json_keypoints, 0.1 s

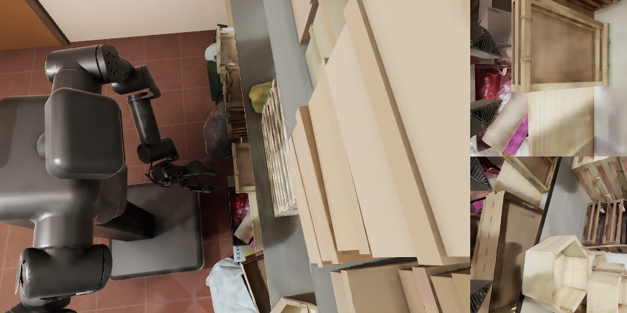R 271 -433 56, 75 32 -57, 38 -92 -1, 103. L 268 81 -247, 70 -1 -72, -2 -100 0, 54. Camera 323 -239 950, 3 33 -94, 99 -10 0
{"right": {"points": [180.2, -471.4, 125.1, 247.1, -376.2, 57.0, 294.1, -489.8, 55.2]}, "left": {"points": [184.3, 82.5, -161.3, 266.9, 43.5, -247.6, 268.7, 117.9, -247.3]}}

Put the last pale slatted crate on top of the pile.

{"left": {"points": [184.4, 81.1, -166.3, 267.0, 41.8, -252.5, 268.6, 116.8, -252.6]}}
